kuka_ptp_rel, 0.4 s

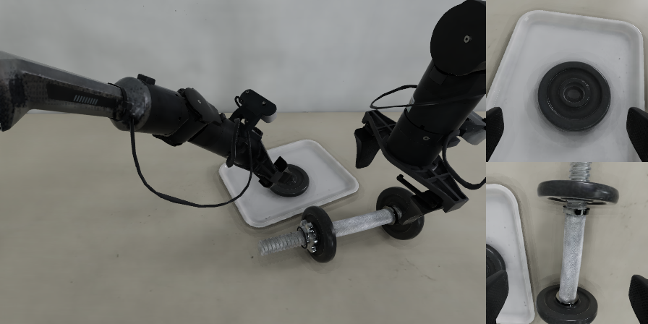R joints 16 90 -64 1 60 87, 302 -215 141, 12 4 -99, -94 -32 -12, 100. L joints -34 123 -82 -53 18 69, 426 -49 84, 40 -57 -72, -83 -56 -1, 100. Camera 13 -10 446, 75 2 -66, 1 -100 -2

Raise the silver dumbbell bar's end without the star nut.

R: PTP_REL {A1 0.33, A2 2.18, A3 -1.55, A4 0.01, A5 1.04, A6 2.09}
L: PTP_REL {A1 -0.66, A2 2.07, A3 -1.26, A4 -1.49, A5 -0.32, A6 1.98}
